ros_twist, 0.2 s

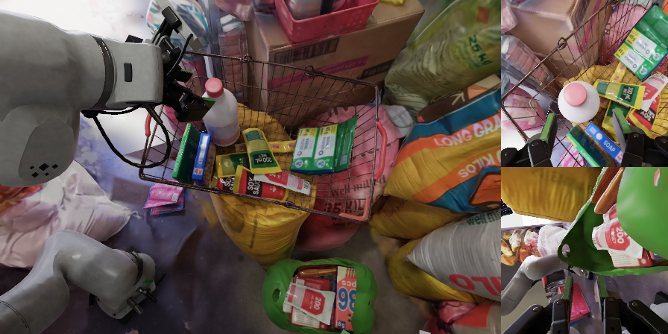R 249 -319 346, 3 90 -44, 4 -44 -90, 32. L 406 205 713, 68 -8 -73, -26 -96 -14, 69. Camera 184 -80 1122, 34 25 -91, 59 -81 0

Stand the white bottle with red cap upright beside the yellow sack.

right_twist: {linear: {x: 0.000, y: 0.000, z: 0.000}, angular: {x: 0.00, y: 0.00, z: 0.00}}
right_gripper: {position: 0.033}
left_twist: {linear: {x: 0.003, y: 0.000, z: -0.005}, angular: {x: 0.03, y: 0.03, z: 0.02}}
left_gripper: {position: 0.068}
